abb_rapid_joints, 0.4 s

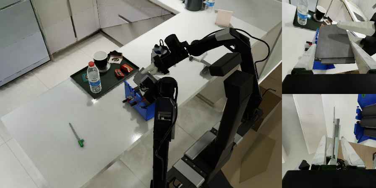R joints 35 114 -82 0 21 66, 399 20 270, 43 75 -50, -11 -50 -86, 33. L joints -52 102 -45 -40 33 -40, 345 53 264, 91 -30 -30, -12 -85 51, 80. Camera -235 649 1148, 48 -45 -75, -69 -73 0
T_ROB_R: MoveAbsJ [34.8,114.0,-82.2,-0.5,20.6,66.1], vmax, fine, tool0;
T_ROB_R: g_MoveTo 33.1;
T_ROB_L: MoveAbsJ [-52.3,102.2,-45.1,-39.8,32.5,-39.7], vmax, fine, tool0;
T_ROB_L: g_MoveTo 80.0;

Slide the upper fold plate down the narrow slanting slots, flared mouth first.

T_ROB_R: MoveAbsJ [34.8,114.0,-82.1,-1.0,20.2,66.9], vmax, fine, tool0;
T_ROB_R: g_MoveTo 0.0;
T_ROB_L: MoveAbsJ [-52.3,102.2,-45.1,-39.8,32.5,-40.0], vmax, fine, tool0;
T_ROB_L: g_MoveTo 68.4;
